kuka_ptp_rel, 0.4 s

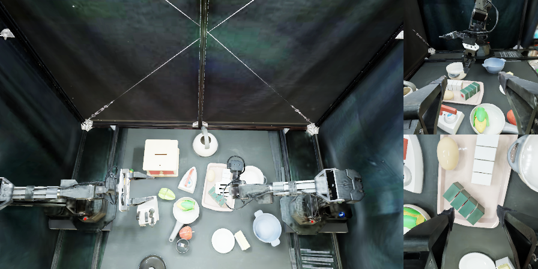R joints -3 -3 30 -21 54 100, 74 -121 121, 30 16 -94, 0 -99 -16, 53. L joints 7 -53 74 5 -22 -4, 32 179 277, 8 -100 0, -100 -8 -1, 68. Camera -216 9 1257, 43 -1 -90, 1 -100 2

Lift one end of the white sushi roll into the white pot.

R: PTP_REL {A1 -7.40, A2 5.49, A3 -5.22, A4 3.32, A5 3.50, A6 -4.86}
R: GRIP(53.0)
